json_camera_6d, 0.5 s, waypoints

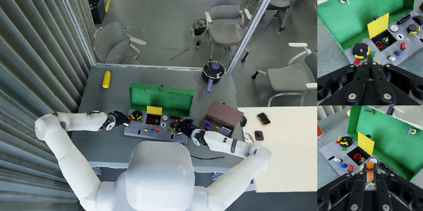R 112 101 1140, -51 -31 80, 80 -52 31, 15. L -180 71 1147, 43 -6 90, 74 60 -31, 0. Camera 1273, 1 -47 -88
{"right": {"position": [0.112, 0.101, 1.140], "rotation": [-0.323, -0.795, -0.513, 0.796, -0.522, 0.307], "gripper": 0.015}, "left": {"position": [-0.180, 0.071, 1.147], "rotation": [0.526, -0.797, -0.298, 0.736, 0.602, -0.310], "gripper": 0.000}}

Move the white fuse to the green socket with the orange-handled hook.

{"right": {"position": [0.212, 0.121, 1.136], "rotation": [-0.320, -0.801, -0.507, 0.801, -0.514, 0.307], "gripper": 0.000}, "left": {"position": [-0.110, -0.001, 1.212], "rotation": [0.648, -0.708, -0.280, 0.612, 0.703, -0.362], "gripper": 0.000}}
